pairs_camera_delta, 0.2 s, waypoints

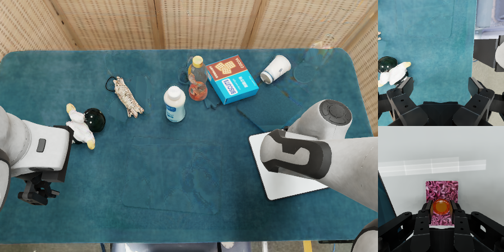R 311 89 862, -1 37 93, -2 93 -37, 27. L -283 98 560, -2 38 93, -2 93 -38, 85. Camera 867, 2 -36 -93

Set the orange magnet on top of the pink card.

R: position x=+0 y=+1 z=+3 rotation rx=-0.1 ry=+0.0 rz=+0.1 grip=-21 | L: position x=+0 y=+0 z=+0
